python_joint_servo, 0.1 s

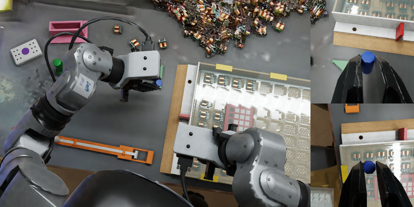R joints -65 -44 53 -45 7 80 71, 187 -35 109, -8 32 -94, 96 26 1, 15. L joints -19 37 -2 -24 10 51 -71, 275 108 73, 33 -64 -69, -89 -45 -1, 15. Camera 100 17 724, 20 11 -97, 47 -88 0
right.servo_j([-1.135, -0.761, 0.920, -0.783, 0.126, 1.388, 1.236])
right.gripper.move(0.015)
left.servo_j([-0.340, 0.651, -0.041, -0.422, 0.179, 0.899, -1.246])
left.gripper.move(0.015)

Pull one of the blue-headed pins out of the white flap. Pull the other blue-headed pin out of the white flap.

right.servo_j([-1.211, -0.800, 0.994, -0.758, 0.126, 1.367, 1.250])
right.gripper.move(0.000)
left.servo_j([-0.320, 0.724, -0.062, -0.483, 0.206, 0.971, -1.282])
left.gripper.move(0.000)
